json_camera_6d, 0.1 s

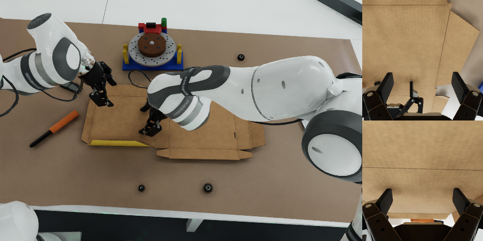R -144 4 941, -67 36 65, 2 88 -47, 87. L -242 -90 927, 32 46 83, 1 -88 48, 87. Camera 837, 4 -49 -87
{"right": {"position": [-0.144, 0.004, 0.941], "rotation": [0.743, 0.304, 0.596, 0.020, 0.880, -0.474], "gripper": 0.087}, "left": {"position": [-0.242, -0.090, 0.927], "rotation": [-0.948, 0.147, 0.283, 0.008, -0.877, 0.481], "gripper": 0.087}}

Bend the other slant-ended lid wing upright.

{"right": {"position": [-0.142, 0.012, 0.946], "rotation": [0.752, 0.296, 0.589, 0.028, 0.878, -0.478], "gripper": 0.087}, "left": {"position": [-0.202, -0.114, 0.954], "rotation": [-0.927, 0.185, 0.327, -0.004, -0.875, 0.485], "gripper": 0.088}}
